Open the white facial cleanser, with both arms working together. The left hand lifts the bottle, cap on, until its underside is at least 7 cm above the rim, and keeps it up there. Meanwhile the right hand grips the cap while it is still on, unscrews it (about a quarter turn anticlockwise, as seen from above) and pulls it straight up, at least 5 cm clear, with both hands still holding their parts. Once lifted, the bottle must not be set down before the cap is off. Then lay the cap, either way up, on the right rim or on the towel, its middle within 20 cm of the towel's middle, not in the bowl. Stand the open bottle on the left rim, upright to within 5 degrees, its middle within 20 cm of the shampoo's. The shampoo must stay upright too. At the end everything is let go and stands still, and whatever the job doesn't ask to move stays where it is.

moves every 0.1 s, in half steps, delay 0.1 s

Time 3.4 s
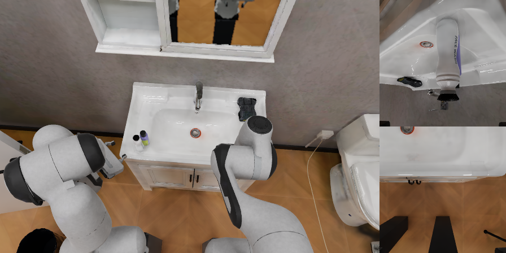C562 R548720327500600498600500493078e542632214 L418767360569531566431500572072e419641299

L520562528
L530578540502500500505
L541578551
L544568553
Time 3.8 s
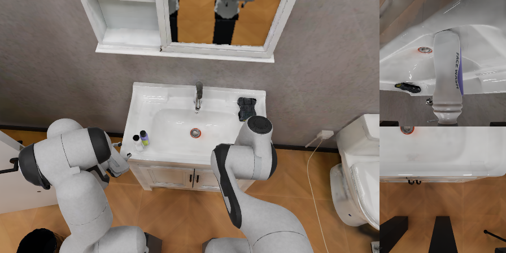C562 R548720327500600498600500493078e542632214 L423779366569531566431500572066e420649309

L541548549
L538540543
L531526534
L526520529
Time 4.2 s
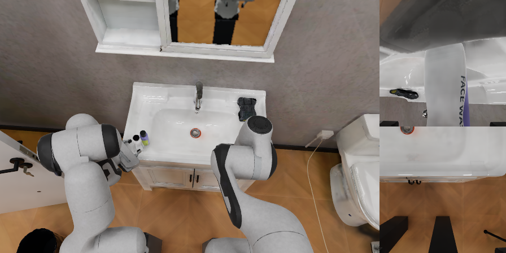C562 R548720327500600498600500493078e542632214 L431788374569531566431500572066e422658317

L517512520
L510510513
L503506506
hold
